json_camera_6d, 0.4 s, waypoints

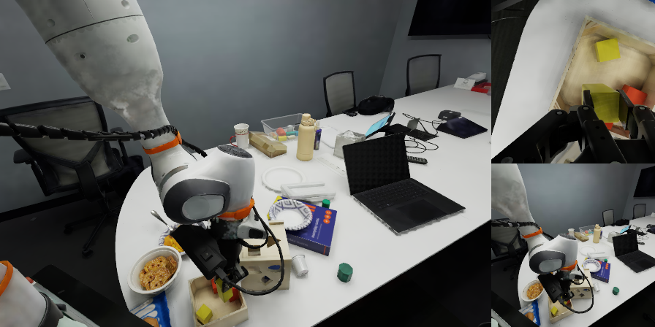R -58 292 534, -12 92 36, -66 -35 67, 28. Camera 646, -5 -86 -51
{"arm": {"position": [-0.058, 0.292, 0.534], "rotation": [-0.742, 0.157, -0.652, -0.659, -0.347, 0.667], "gripper": 0.028}}

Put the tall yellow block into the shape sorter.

{"arm": {"position": [-0.045, 0.187, 0.502], "rotation": [-0.371, 0.279, -0.885, -0.927, -0.168, 0.336], "gripper": 0.000}}
